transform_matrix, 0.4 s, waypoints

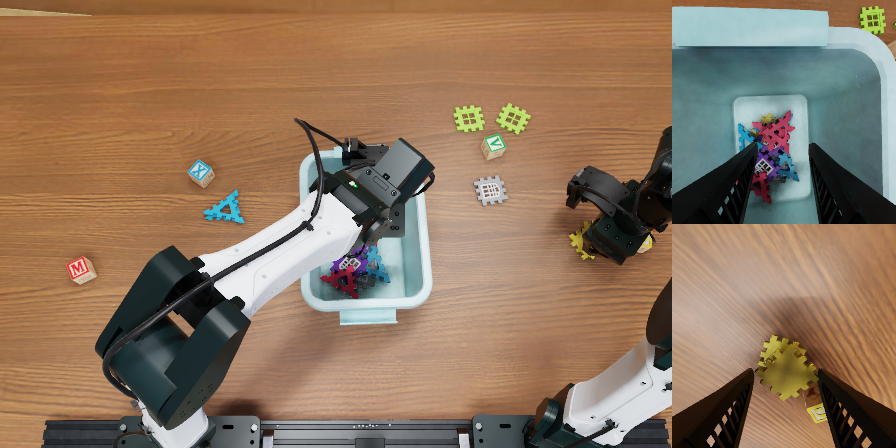R 306 -377 41, 6 6 -100, 76 -65 1, 62. L 324 -11 94, 39 -9 -92, -3 -100 8, 51. Camera 13 33 896, 34 1 -94, 0 -100 -1
right matrix: 0.649 0.758 0.065 0.306 0.756 -0.652 0.059 -0.377 0.087 0.011 -0.996 0.041; gripper: 0.062
left matrix: 0.920 -0.031 0.392 0.324 0.005 -0.996 -0.089 -0.011 0.393 0.084 -0.916 0.094; gripper: 0.051

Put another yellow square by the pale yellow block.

right matrix: 0.628 0.776 0.051 0.302 0.769 -0.630 0.106 -0.372 0.114 -0.028 -0.993 0.023; gripper: 0.056
left matrix: 0.917 0.030 0.398 0.326 0.044 -0.999 -0.027 -0.004 0.396 0.042 -0.917 0.072; gripper: 0.050
